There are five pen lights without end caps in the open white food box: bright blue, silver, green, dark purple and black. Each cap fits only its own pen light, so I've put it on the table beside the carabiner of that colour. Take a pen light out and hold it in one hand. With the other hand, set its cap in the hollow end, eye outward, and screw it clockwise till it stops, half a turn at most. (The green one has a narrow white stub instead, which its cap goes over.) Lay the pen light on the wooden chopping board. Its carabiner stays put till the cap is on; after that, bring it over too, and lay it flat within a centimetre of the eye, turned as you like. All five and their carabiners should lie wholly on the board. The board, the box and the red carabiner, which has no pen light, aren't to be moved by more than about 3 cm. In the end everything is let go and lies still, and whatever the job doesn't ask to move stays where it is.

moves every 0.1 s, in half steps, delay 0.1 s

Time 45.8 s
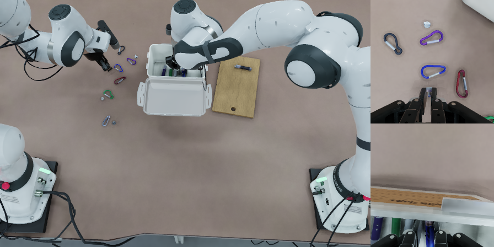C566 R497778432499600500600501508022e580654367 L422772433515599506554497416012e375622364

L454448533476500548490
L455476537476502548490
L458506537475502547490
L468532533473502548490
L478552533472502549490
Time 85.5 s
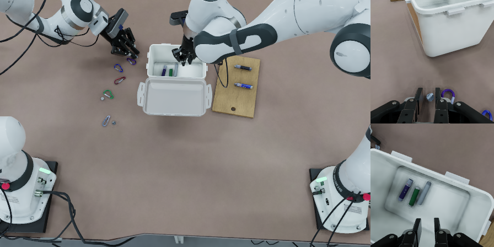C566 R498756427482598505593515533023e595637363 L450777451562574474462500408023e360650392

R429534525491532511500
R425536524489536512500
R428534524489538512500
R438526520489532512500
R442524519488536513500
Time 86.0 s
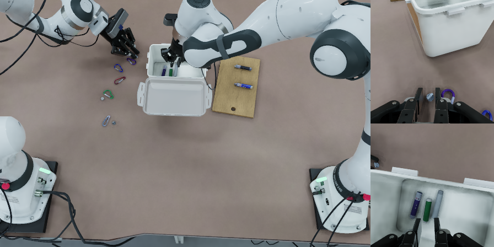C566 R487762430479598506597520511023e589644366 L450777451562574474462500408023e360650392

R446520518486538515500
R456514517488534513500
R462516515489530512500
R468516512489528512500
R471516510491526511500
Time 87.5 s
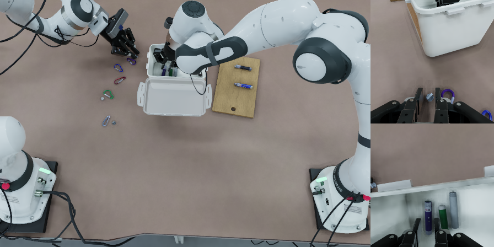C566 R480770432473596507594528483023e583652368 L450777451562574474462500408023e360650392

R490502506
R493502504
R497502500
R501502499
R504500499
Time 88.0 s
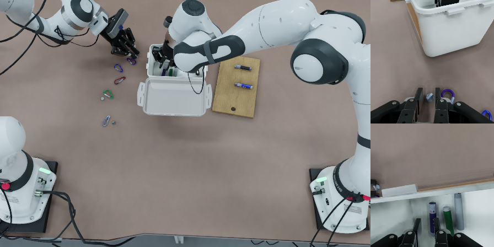C566 R478770433471596506594530482023e583653368 L450777451562574474462500408023e360650392

R504498499
R504498499
R503498497
R503498497
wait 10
R512460481498500494500
R523424466498500489500
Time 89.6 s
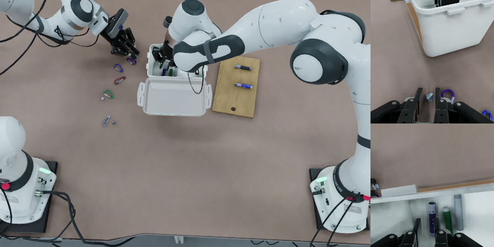C566 R478770432472596505594529482023e583651367 L450777451562574474462500408023e360650392

R537400443497502481500
R549390422496502474500
R552406420496504469500
R551428431498506467500
R547450450499506466500
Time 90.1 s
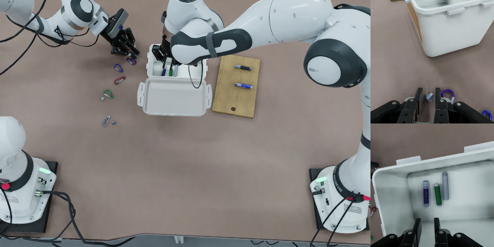C566 R484752420486599499598514484023e585642360 L450777451562574474462500408023e360650392

R542466466501506467500
R530484489504506475500
R516494509507506483500
R507502523510506491500
R503504527510504494500
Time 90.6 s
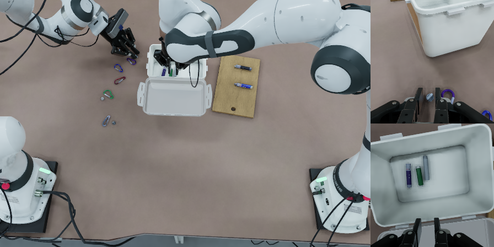C566 R489747412498600495599501483023e585637355 L450777451562574474462500408023e360650392

R503504527510504494500
R500504524510504494500
R497504521507504496500
R493506514506502498500
R494506508
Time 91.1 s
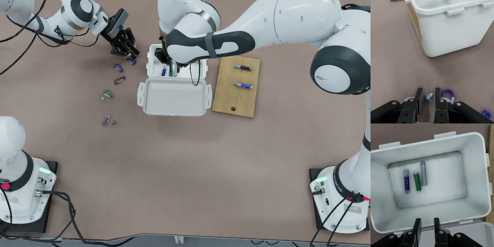C566 R490747415500600499598500482023e585638355 L450777451562574474462500408023e360650392

R494508505
R497506503
hold
hold
hold
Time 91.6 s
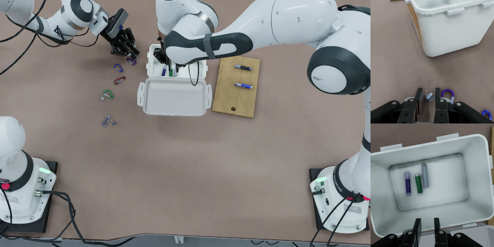C566 R489748416501600500598499481023e584639356 L450777451562574474462500408023e360650392

R501496499
R501496499
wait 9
R491518516501500507500
R479538537502500514500
R469554552503498519500
R462574566503498524500
R459582568501496526500
R456578565501496526500
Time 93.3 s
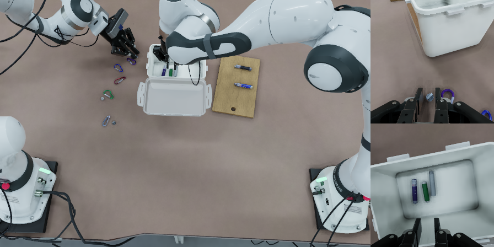C566 R486754423493600503598508482023e583642359 L450777451562574474462500408023e360650392

R454568557500496527500
R453554547498496528500
R457542536498496528500
R463526522497498524500
R469524517496498522500
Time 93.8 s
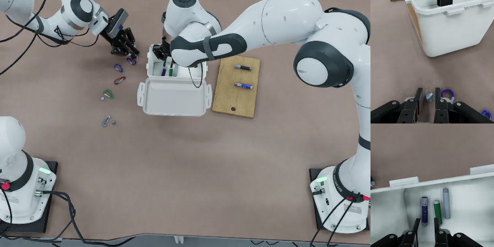C566 R482764432482598506597519484023e582649365 L450777451562574474462500408023e360650392

R472522511496498520500
R475524508496498520500
R478522506496500517500
R481524503495500515500
R486526499495500512500
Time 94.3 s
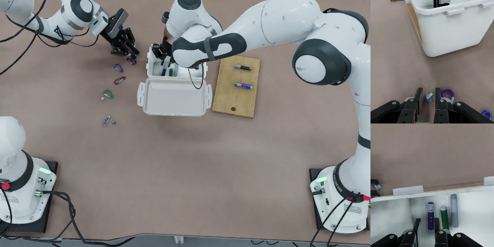C566 R480766434476597507596524485023e583651367 L450777451562574474462500408023e360650392

R486528499495500512500
R489526499495500510500
R489522499495500510500
R489516499495500510500
R487512501495500510500
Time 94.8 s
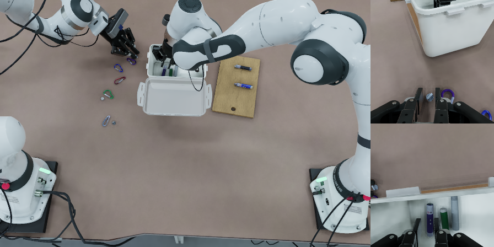C566 R480769433476597506596525485023e583653368 L450777451562574474462500408023e360650392

R487510501495500510500
R487510501495500510500
R490510501497500508500
R494508502498500507500
R496504501
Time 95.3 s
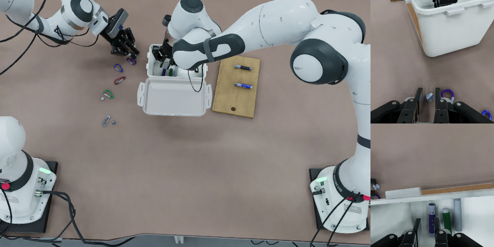C566 R478770434472596505595528485023e583653369 L450777451562574474462500408023e360650392

hold
hold
R500496497
R500496497
hold
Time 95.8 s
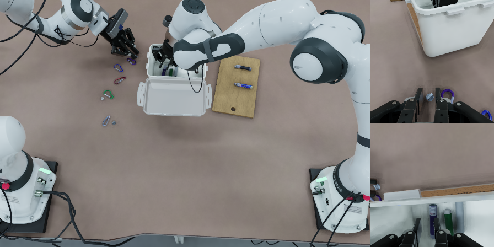C566 R478770433471596504594530484023e583654369 L450777451562574474462500408023e360650392

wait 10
R504502499
R504502499
R504502499
R515466481499500493500
R526428463497500487500
R543406437496500477500
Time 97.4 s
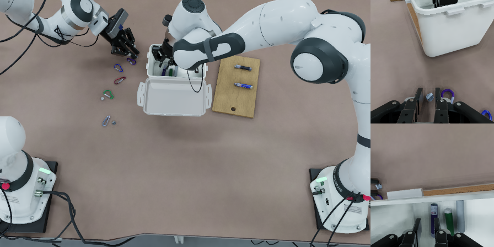C566 R478768433472596504595529485023e584651367 L450777451562574474462500408023e360650392

R556392418496502471500
R557406420495504467500
R557428428496506466500
R550450445498506464500
R545466460499506463500
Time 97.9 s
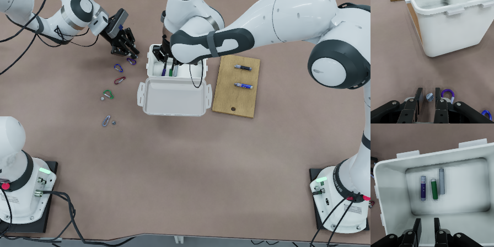C566 R486750418488599498598511486023e586639359 L450777451562574474462500408023e360650392

R531484483503506473500
R518494505505504482500
R507500520508504488500
R507502526508504491500
R504502526509504492500
